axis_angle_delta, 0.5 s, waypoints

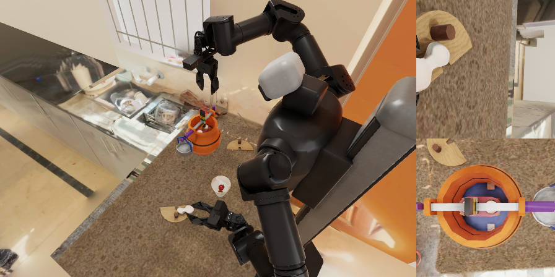R 465 -81 367, 0 -2 -100, 100 6 0, 55. L 237 307 23, 91 25 -34, 26 -96 0, 39. Camera -93 565 987, 43 -50 -75, -76 -65 0

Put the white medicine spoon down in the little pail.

right rotation: 0.66 0.73 -0.18 0.1; gripper: 5.5
left position: 1.6 -0.5 3.9; rotation: 0.27 0.27 -0.92 6.1; gripper: 0.0
